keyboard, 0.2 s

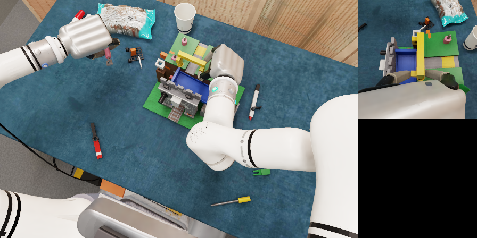R 66 576 327, -57 77 28, 44 0 90, 22, tips -4 74 124, -2 121 131, -9 86 77, -27 86 72, -46 90 69. L -202 581 385, 13 95 28, 86 -25 44, 14, tips -2 76 132, 0 116 139, 10 86 85, 28 87 81, 46 93 78. Camera 767, 0 95 30, 100 0 0

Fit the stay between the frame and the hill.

R> x22 L> d40 r28 w12 e8 l1 x14
